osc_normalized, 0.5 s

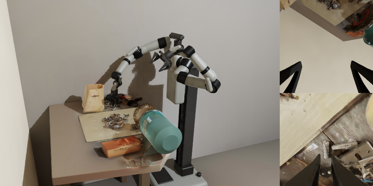R 481 -95 30, 4 5 -100, 72 -69 -1, 19. L 279 255 419, 79 -1 -61, -32 84 -44, 89. Camera 918 1698 806, -32 -88 -34, -94 34 0

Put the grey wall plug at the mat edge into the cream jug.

[0.002, 0.002, -0.117, 0.032, -0.036, -0.002, 0.56, 0.000, 0.000, 0.000, 0.000, 0.000, 0.000, -0.99]
